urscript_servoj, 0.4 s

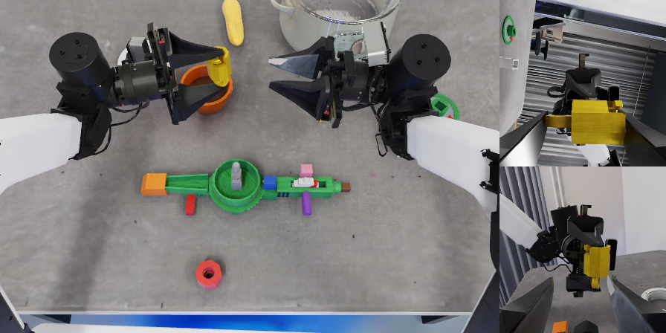R joints 14 110 66 62 -74 25, 390 -35 250, 3 100 6, 98 -2 -17, 45. L joints -13 107 60 54 65 -105, 409 51 230, 22 -98 4, 18 8 98, 58. Camera 4 -1 706, 46 0 -89, 3 -100 2
servoj([0.2487, 1.9243, 1.1549, 1.0827, -1.2973, 0.4364]) # right
rq_move(126) # right
servoj([-0.2281, 1.8660, 1.0434, 0.9473, 1.1355, -1.8391]) # left
rq_move(88) # left

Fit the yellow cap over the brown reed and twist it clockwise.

rq_move(125) # right
servoj([-0.2796, 1.9153, 1.0377, 1.1834, 1.1258, -2.0186]) # left
rq_move(205) # left
